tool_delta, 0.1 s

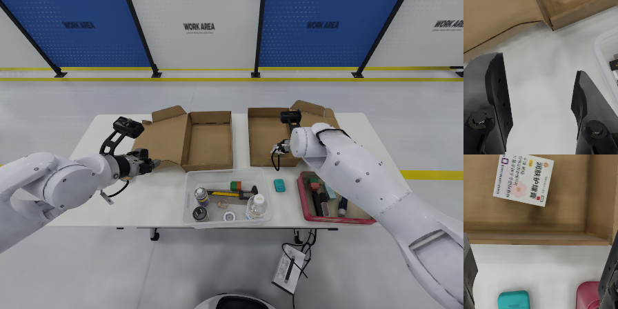R 215 558 428, 3 82 58, 100 -4 1, 82. L -255 461 308, 26 71 66, 93 0 -37, 40. Camera 682, -1 82 58, 100 1 0

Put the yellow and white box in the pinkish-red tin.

R510496519501502502501 L500500500500500500501
